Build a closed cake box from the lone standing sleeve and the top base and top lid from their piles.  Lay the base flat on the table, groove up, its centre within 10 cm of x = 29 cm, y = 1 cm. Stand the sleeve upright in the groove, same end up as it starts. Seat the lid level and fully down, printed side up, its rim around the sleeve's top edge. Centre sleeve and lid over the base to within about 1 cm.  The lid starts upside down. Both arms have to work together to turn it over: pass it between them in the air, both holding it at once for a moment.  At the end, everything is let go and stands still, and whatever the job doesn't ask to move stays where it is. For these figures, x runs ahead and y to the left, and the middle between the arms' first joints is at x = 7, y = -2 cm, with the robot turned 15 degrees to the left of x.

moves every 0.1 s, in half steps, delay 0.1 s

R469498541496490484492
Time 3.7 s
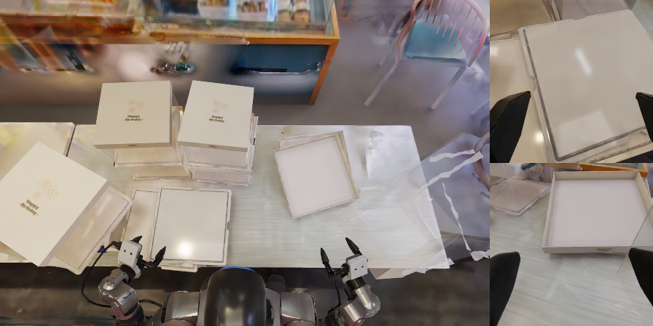C566 R567716280469525592595500532082e551725218 L428717282534557575593493463082e428715220

R440498579492480469492
R415500599494474456487
R412508595496474454491
R411514585502476455488e542486553
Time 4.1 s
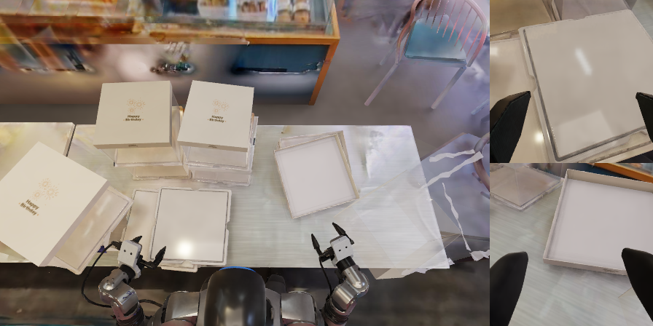C566 R555715295463535586588482545067e556724225 L428717282534557575593493463082e428715220

R412518579504474455492
R408526565512474458489
R409528557519474459492
R405534546526476458489
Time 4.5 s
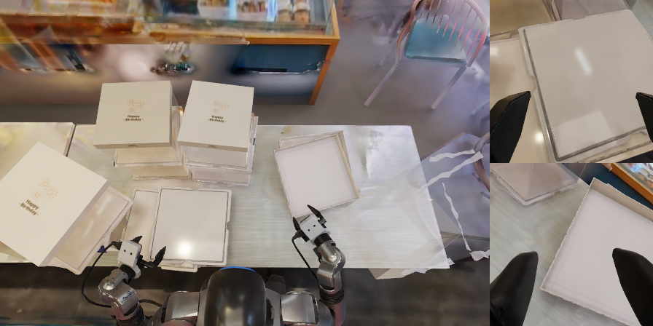C566 R540719307460541582572459555053e561722233 L428717282534557575593493463082e428715220

R405536542532474457492
R401542530541472458492
R398544522545470461495
R397544512552468465500
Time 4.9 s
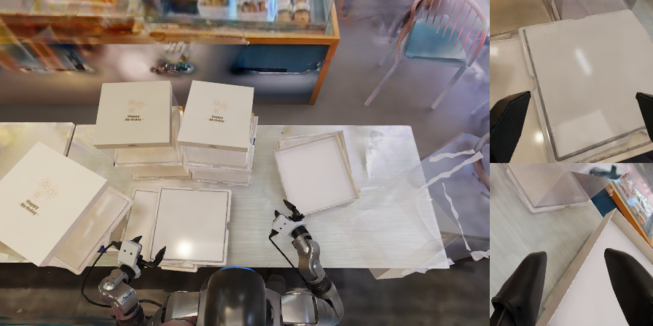C566 R524728313457534584551432554042e560723236 L428717282534557575593493463082e428715220

R394544507552464467500
R398544496552458470500
R404542491551454475500
R417540483550448481500
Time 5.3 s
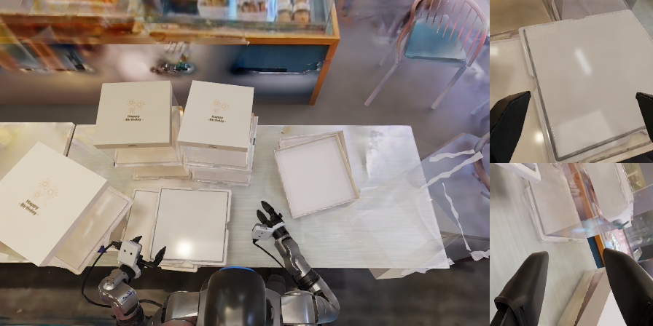C566 R508736314444519581526411539041e558724239 L428717282534557575593493463082e428715220

R424536478546444483500
R438532474540442486500
R450526475537444489500
R462526473533446489500
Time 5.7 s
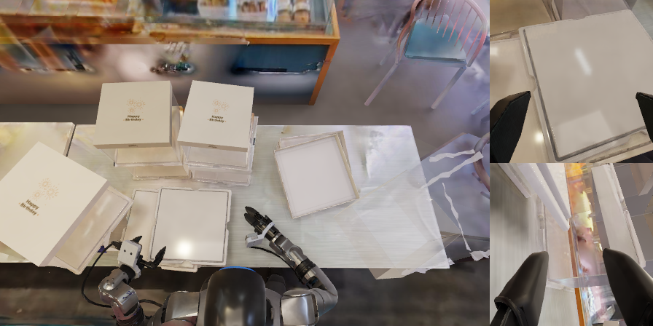C566 R496742311421506561508402519041e557723248 L428717282534557575593493463082e428715220

R468524472529446492500
R474522473525450492500
R479514477525452494500
R488512484514470496500
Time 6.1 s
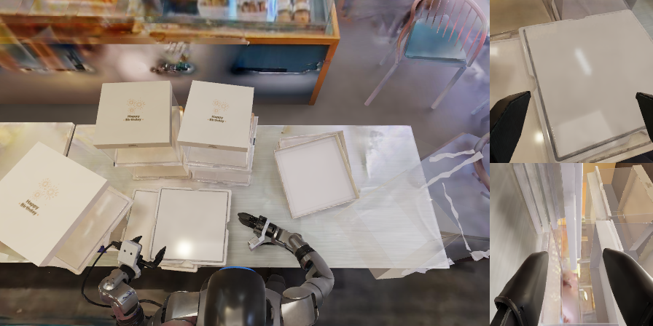C566 R491746306406502535499400503041e555721257 L428717282534557575593493463082e428715220

R495504493506486499500
R498494500
R497488506
R497488506
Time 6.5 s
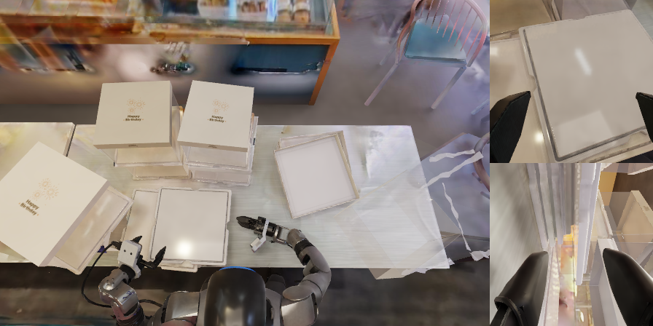C566 R491748304404503529498400502041e553721260 L428717282534557575593493463082e428715220

R497488506
R497488508
R497488508
R497488508
R495488509
R495486507
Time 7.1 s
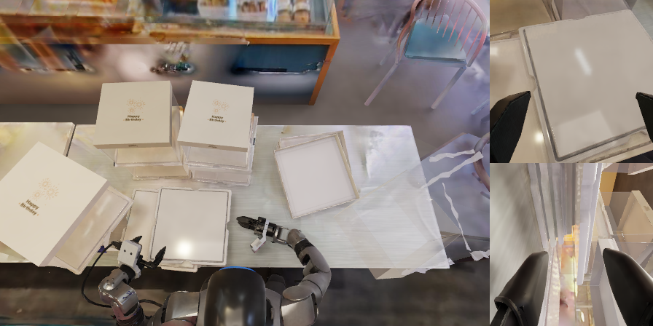C566 R491748304404503529498400502041e553721260 L428717282534557575593493463082e428715220

R497486508
R497486508
R497486508
R479482511506500501492
R461476511506500501492
R447474513506500503493
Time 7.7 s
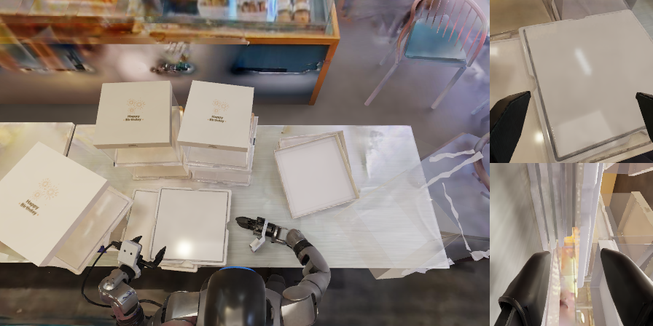C566 R488748304404503528497400502034e552721261 L428717282534557575593493463082e428715220

R446472518505500503500
R448476517505502503500
R450480517
R468482515505502503500
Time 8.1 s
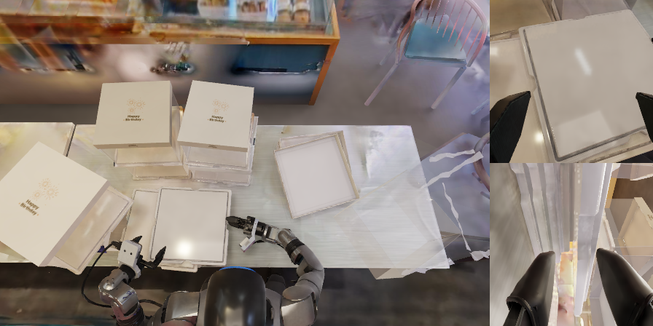C566 R479747304404503528498400502032e548723262 L428717282534557575593493463082e428715220

R486484514
R495486511504500501468
R495484509504500501468
R495486509504500501483
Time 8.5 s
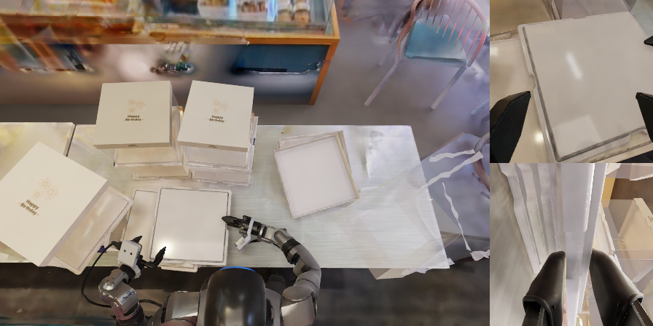C566 R478745305404500529500400500015e546723262 L428717282534557575593493463082e428715220

R497494508502500498486
R497494508502500500486
R497494508502500498486
R499474508
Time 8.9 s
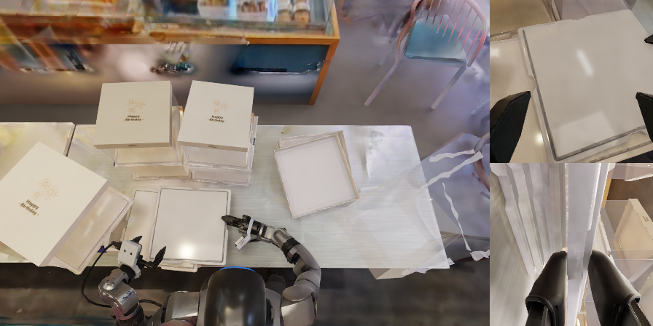C566 R478745305404500529500400500015e547723262 L428717282534557575593493463082e428715220

R499454508
R497436506
R497430508
R495440509505502507490
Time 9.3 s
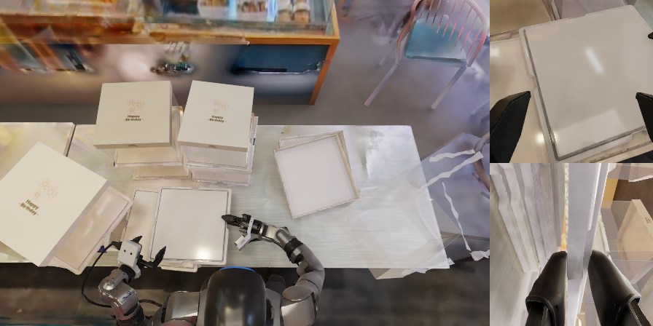C566 R478741305404506528494400502015e549722261 L428717282534557575593493463082e428715220

R493452509505502509490
R495468509505502507490
R495470511505500507490
R497472510505500507490
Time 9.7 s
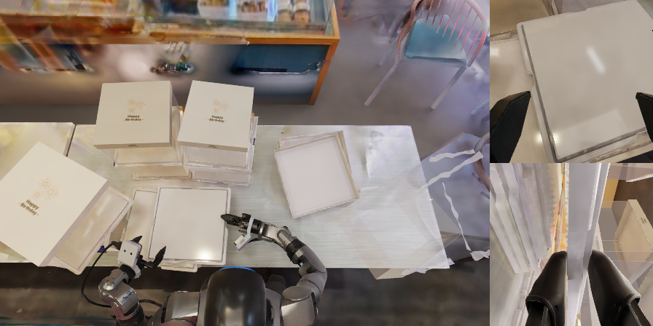C566 R478738305404505529495400502015e551722261 L428717282534557575593493463082e428715220

R497474510505500507490
R497474510505502507490
R497474510505502507490
R497474510505502507490
R495472509505500507490
R495472509505500507490
R495472509505500507490
R495472511505500507490
R544474500505500507490
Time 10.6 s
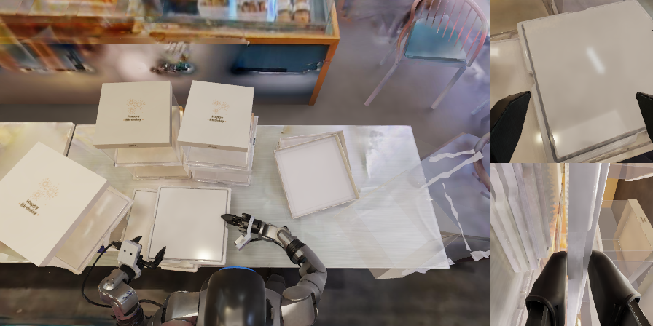C566 R478738305404504529496400501015e553721260 L428717282534557575593493463082e428715220

R593480485503502506490
R626482476
R619472469503498510490
R620474477505500509490
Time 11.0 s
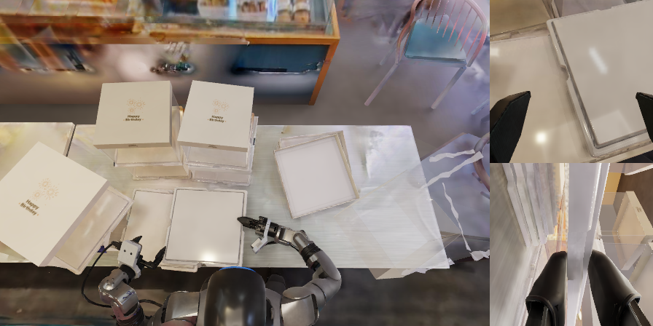C566 R498738301405505530495400502015e562716255 L428717282534557575593493463082e428715220

R620480477505500507490
R611490483505500505490
R607496487
R586508494502500500490
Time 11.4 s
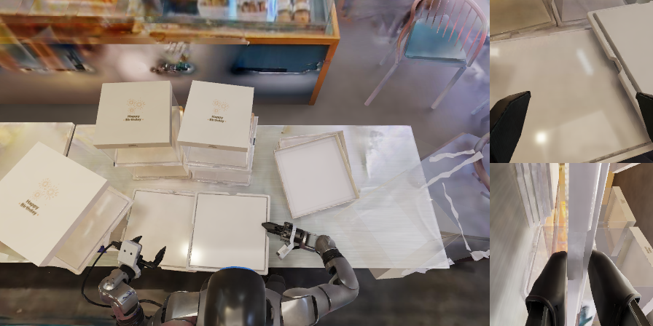C566 R517737297405501530499400500015e569710251 L428717282534557575593493463082e428715220

R572516498501502496490
R546528500501500490490
R535534501500502488490
R519540503500502484490
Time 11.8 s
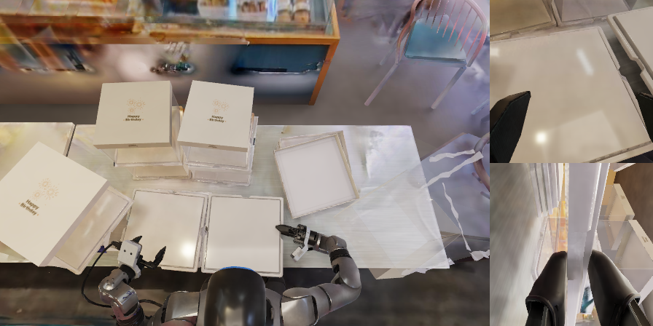C566 R526741296405505530495400501015e569709252 L428717282534557575593493463082e428715220

R511544505499502482490
R507544505501500482490
R507546507501500480490
R507532505501500482514
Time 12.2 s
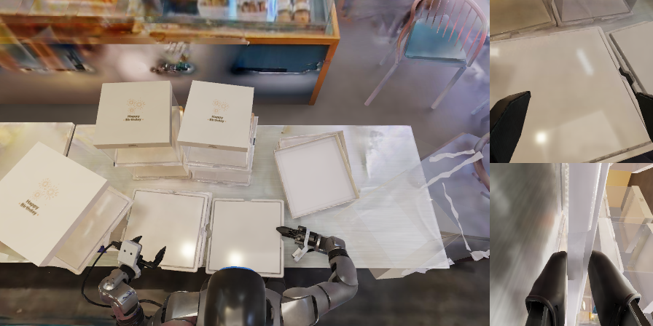C566 R526749296405514529485401502015e568710252 L428717282534557575593493463082e428715220

R507516505502502484510
R507514505501502476517
R507512507500502472510
R505512509501504465506
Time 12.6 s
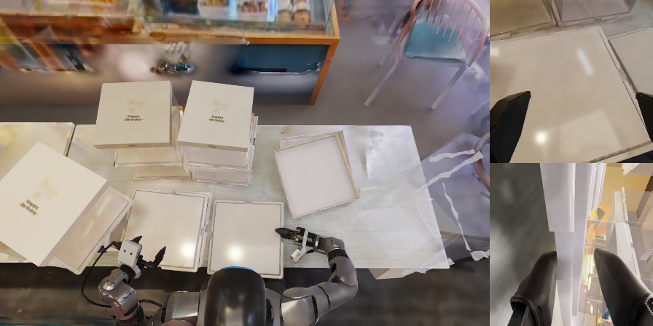C566 R527753295408527528472404503033e569710251 L428717282534557575593493463082e428715220

R505512509501508462500
R506506511501512462500
R504506514499516462500
R516496516503518477500
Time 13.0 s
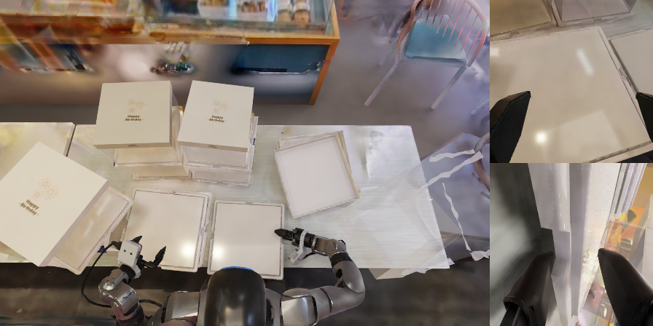C566 R528757294419549531450413507034e572706247 L428717282534557575593493463082e428715220

R532492514503522490500
R544490514503522495500
R548488513504522497500
R548484511506520499500
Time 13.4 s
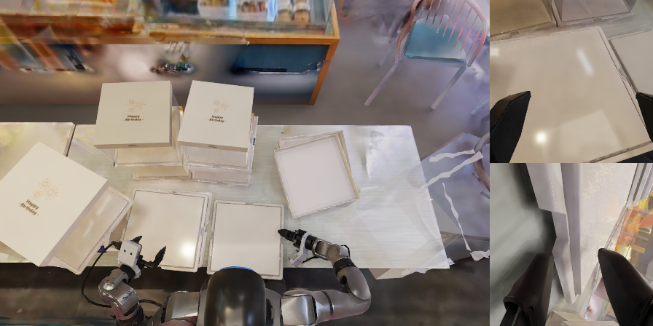C566 R533757294425553540448416514034e574704243 L428717282534557575593493463082e428715220

R548480509506520499500
R532484512504514499500
R518486514504508499500
R508490511
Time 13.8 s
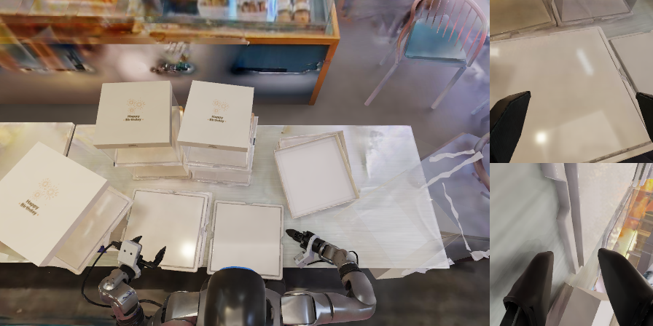C566 R538755295429553546449416517034e575701241 L428717282534557575593493463082e428715220

R509494509
R507494509
R509496507
R509496507
R509496507
R509496507
R509496507
R507496507
R507498505
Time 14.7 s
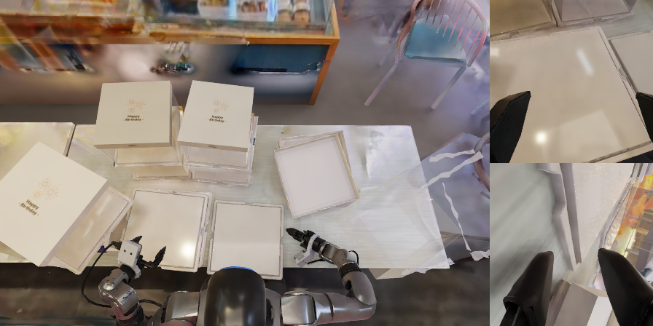C566 R539755295429552547449416517034e575701241 L428717282534557575593493463082e428715220

R505500503
hold
hold
hold
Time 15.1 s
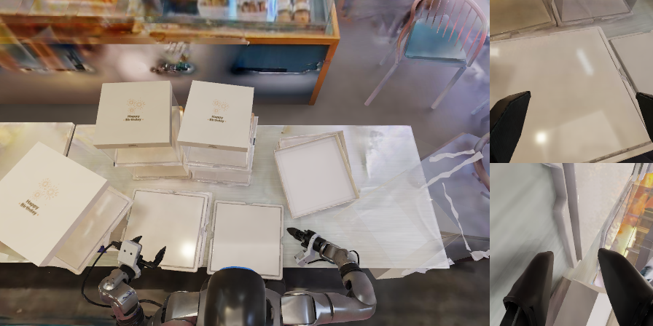C566 R539755296429552548449416517034e575700239 L428717282534557575593493463082e428715220

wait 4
R491482493501520508500
R482466486504540516500
R475444493507556523500
R475430508514560526500
R482430513512562529500
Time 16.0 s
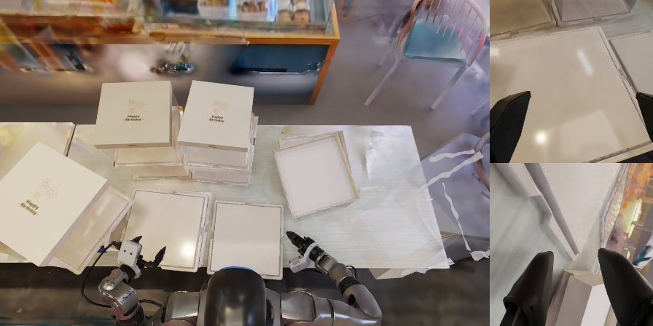C566 R537750292441546566464411529034e575699231 L428717282534557575593493463082e428715220

R486430516512564529500
R497430525510564531505
R508432527508564531505
R526434539504564532505
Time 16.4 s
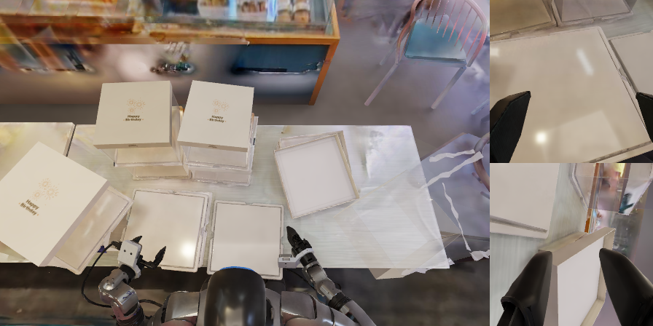C566 R537738296465532588493405531038e572703223 L428717282534557575593493463082e428715220

R536434543501562534500
R552432553497560539500
R565432558494558541500e469566541
R581434557490554546500e474556560
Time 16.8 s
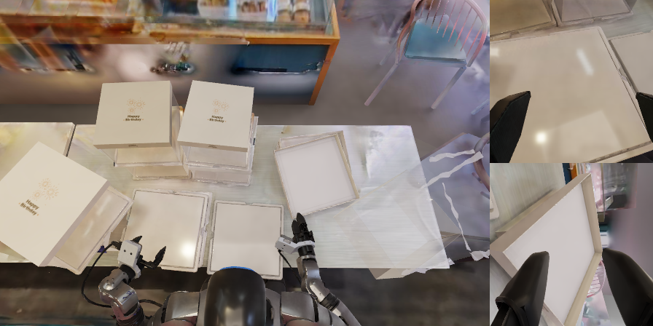C566 R547724309496527596529408527041e567713227 L428717282534557575593493463082e428715220

R592436554489552548500
R607438542489548552500
R615440530488548556500
R627448511488546558500
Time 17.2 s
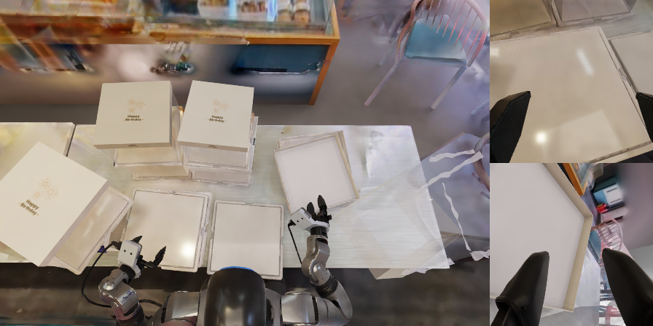C566 R562713317512532594558421519041e566717238 L428717282534557575593493463082e428715220

R629448500492544560500
R636456479496546559500
R639458467498546559500
R636468449500546555500
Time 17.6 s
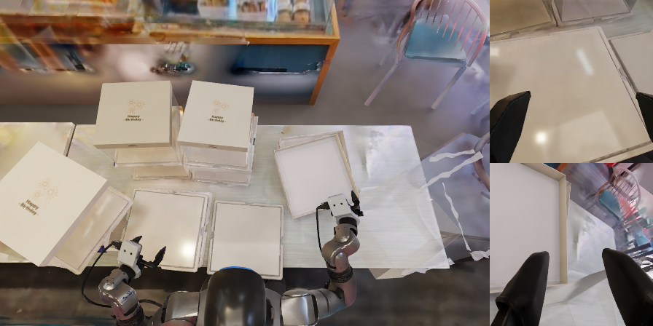C566 R585705315524542587584446502041e569711246 L428717282534557575593493463082e428715220

R633472441503546552500
R629482429506548546500
R629492423508550543500
R624502416507554537500
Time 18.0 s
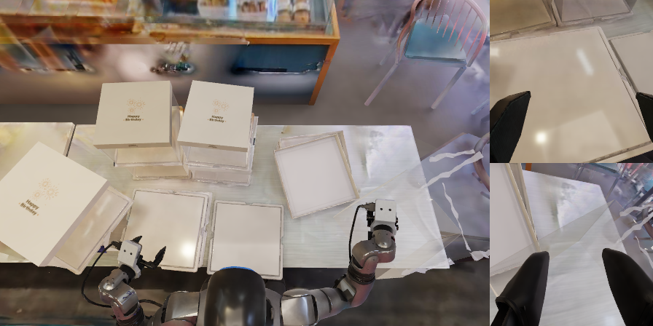C566 R608701304536548580593473475041e573705246 L428717282534557575593493463082e428715220

R623508412507558533500
R617518409506562527500
R612520408503564524500
R603524411502562518500
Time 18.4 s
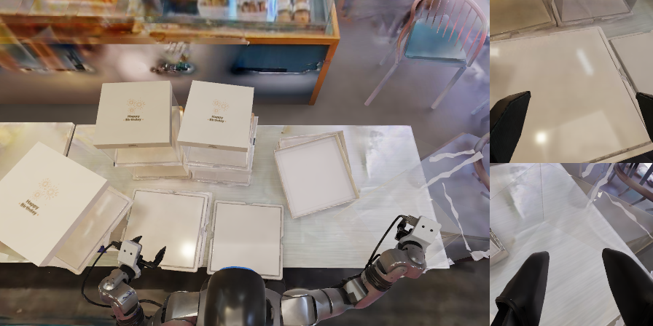C566 R628704289552554566581493442041e575700245 L428717282534557575593493463082e428715220

R597524414500562516500
R582528422498556512500
R575524427495552509500
R546520451493532505500
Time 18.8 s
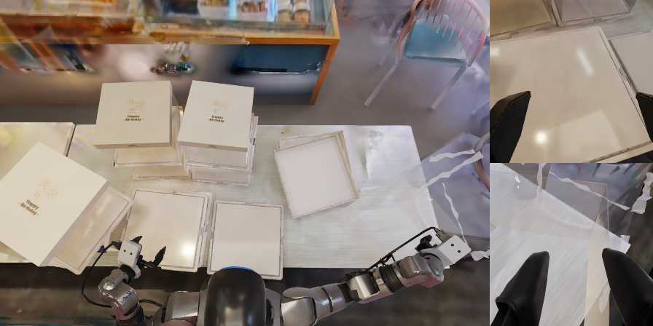C566 R643709276566559547557502418041e576695248 L428717282534557575593493463082e428715220

R523502475492514499500
R509496489491504495500
R505488493493502493500
R505486495495500493500
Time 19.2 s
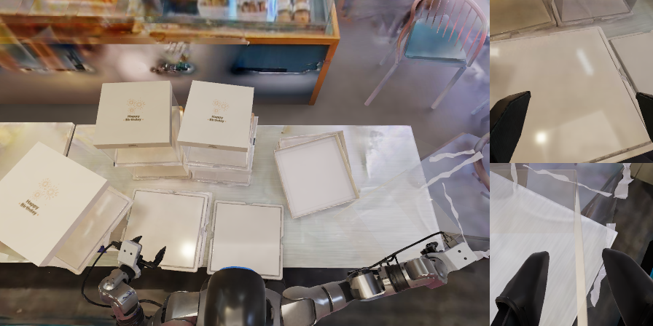C566 R645711274567561542551503414041e576692249 L428717282534557575593493463082e428715220

R505486495495500493500
R503488495493500493500
R503490495493500493500
R503488495493500495500
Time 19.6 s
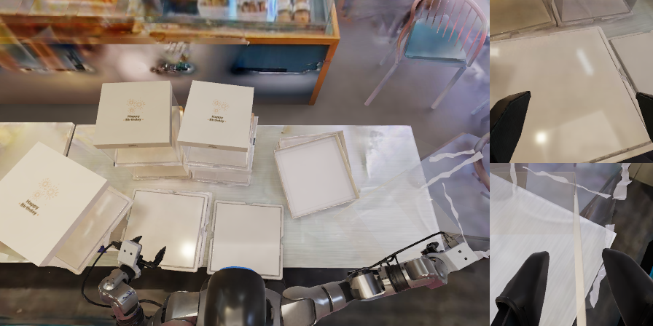C566 R645710274568560542551503414041e576692249 L428717282534557575593493463082e428715220

R503492495493500495500
R503492495493500495500
R503490495495500495500
R503490495495500495500
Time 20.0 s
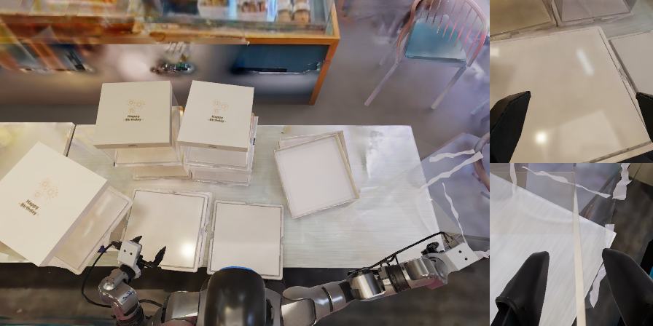C566 R645711273567561542551503414041e576692249 L428717282534557575593493463082e428715220

R504490497493500493500
R504490497493500493500
R504488497493500493500
R508508497495498495500
R514530496495498495500
R514538496495498493490
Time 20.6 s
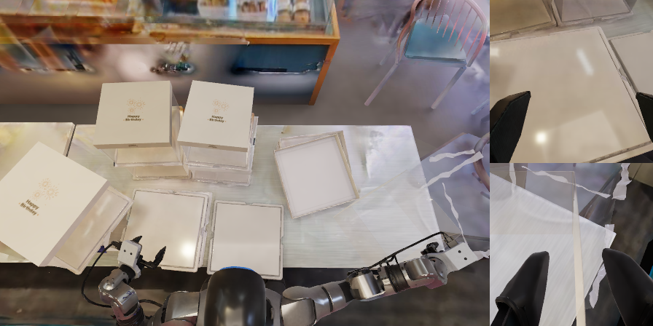C566 R646713273567561542551502414041e576694249 L428717282534557575593493463082e428715220

R510538499495500495490
R508532499495500495488
R508524497497500492493
R506516497495498495500
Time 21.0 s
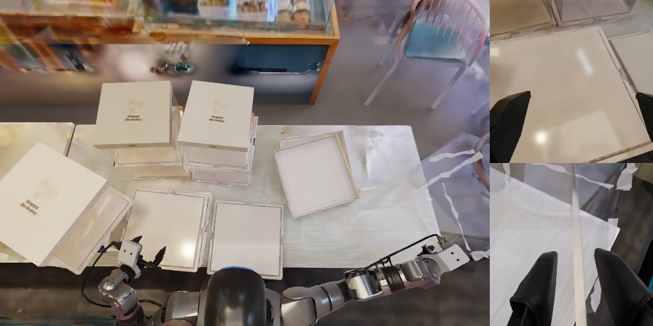C566 R646722273567561542551503414026e575698249 L428717282534557575593493463082e428715220

R504500497495498493500
R502496498494498497475
R502492498495498495475
R502494498495500497488
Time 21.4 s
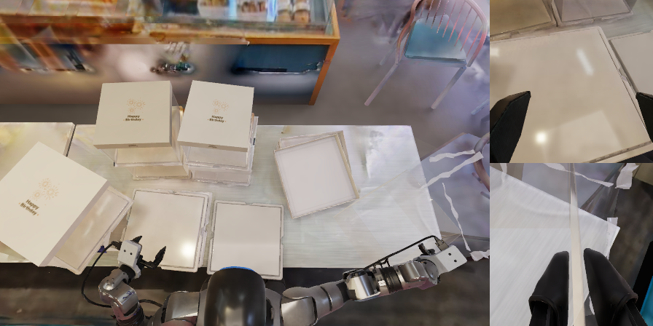C566 R647722273568560542551502414003e575699249 L428717282534557575593493463082e428715220

R502494500495500495500
R502494500495498497500
R502492500495498497500
R505472495495498497498
